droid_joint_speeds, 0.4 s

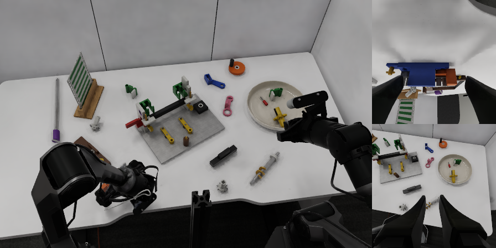R joints 15 37 -47 -1 58 0, 194 -271 297, 69 15 -71, 21 -98 -1, 21. L joints -63 102 -33 54 52 33, 209 200 42, 49 43 -76, -65 76 1, 99. Camera -291 43 1039, 57 -6 -82, -10 -99 0

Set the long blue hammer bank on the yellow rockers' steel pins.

[0.00, 0.00, 0.00, 0.00, 0.00, 0.00, 0.78, 0.08, 0.08, 0.03, 0.12, -0.09, -0.09, 0.00]
